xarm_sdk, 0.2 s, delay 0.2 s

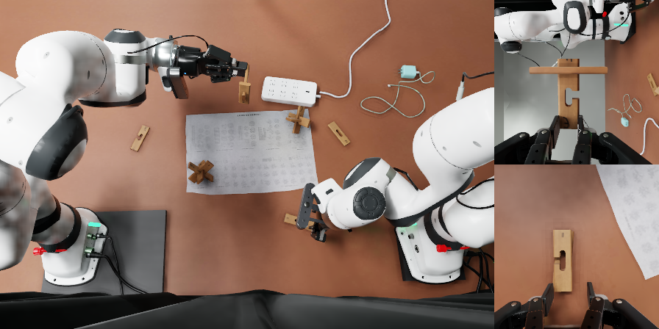R 26 -188 42, 8 14 -99, 96 -26 4, 48. L 374 28 312, -17 -99 0, 1 0 -100, 27. Camera -165 29 1102, 33 -1 -94, -1 -100 1
right.set_servo_cartesian([26.2, -187.5, 41.7, 177.9, -8.9, 75.0])
right.set_gripper_position(461)
left.set_servo_cartesian([374.5, 27.8, 312.2, -90.0, 0.5, 170.5])
left.set_gripper_position(257)

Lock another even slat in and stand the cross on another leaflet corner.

right.set_servo_cartesian([16.7, -182.6, 23.8, 179.7, -8.2, 74.5])
right.set_gripper_position(466)
left.set_servo_cartesian([374.4, 27.8, 312.0, -90.1, 0.5, 170.4])
left.set_gripper_position(0)
